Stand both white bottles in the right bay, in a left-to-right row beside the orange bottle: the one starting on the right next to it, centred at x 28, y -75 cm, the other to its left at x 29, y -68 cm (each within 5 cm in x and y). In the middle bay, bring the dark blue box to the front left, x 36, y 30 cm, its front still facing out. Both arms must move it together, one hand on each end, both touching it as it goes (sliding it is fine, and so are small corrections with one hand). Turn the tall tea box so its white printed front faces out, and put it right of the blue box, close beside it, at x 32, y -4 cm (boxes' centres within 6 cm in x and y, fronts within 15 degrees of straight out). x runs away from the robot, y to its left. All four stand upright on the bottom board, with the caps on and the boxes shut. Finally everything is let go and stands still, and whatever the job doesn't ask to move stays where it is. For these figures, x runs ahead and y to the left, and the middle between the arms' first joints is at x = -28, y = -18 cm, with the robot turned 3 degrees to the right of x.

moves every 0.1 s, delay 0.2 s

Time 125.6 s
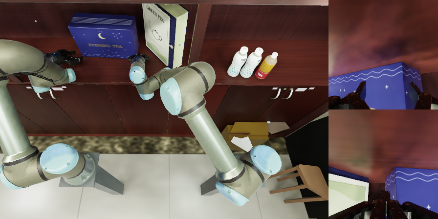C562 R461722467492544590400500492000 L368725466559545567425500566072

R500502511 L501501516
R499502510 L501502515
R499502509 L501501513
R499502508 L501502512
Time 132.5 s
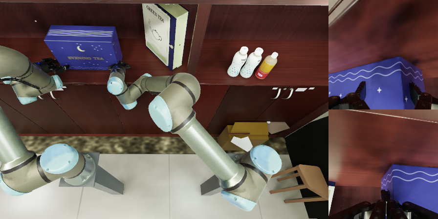C562 R432724450488544589401501487000 L348726449555546570422500562073

R486500488 L490497488500499500500
R485500488 L490498488
R486500488 L490497488
R486499488 L490497488
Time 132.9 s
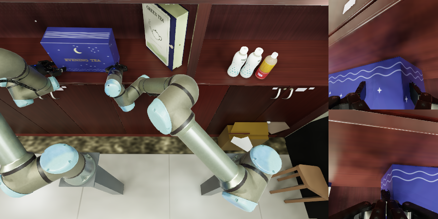C562 R428724446487544589401500485000 L344726444554546570421500561073

R487499488 L491497488
R487499488500498500500 L491498488501499500500
R487500489 L491498488
R486500488 L490497488
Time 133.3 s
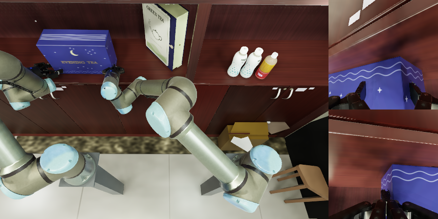C562 R425724443487544589401500485000 L341726440554546570421500561073

R485499488 L490497488
R486499488 L490497488
R486500488 L490497488
R487500488500498500500 L491497488501500499500
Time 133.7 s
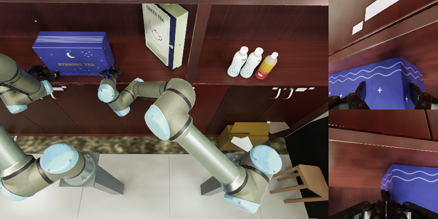C562 R421724439486544589401500484000 L337726436553546571420500560073

R493499489 L493497487
R498499489 L496497486
R502498489 L497497485
R503496490 L496497484
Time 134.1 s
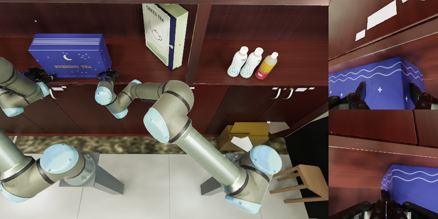C562 R418724435485544589401500483000 L334726431553545571420500560073

R502496493 L496497488
R502497493 L496497489
R502497493 L496497490
R504497492 L496498488
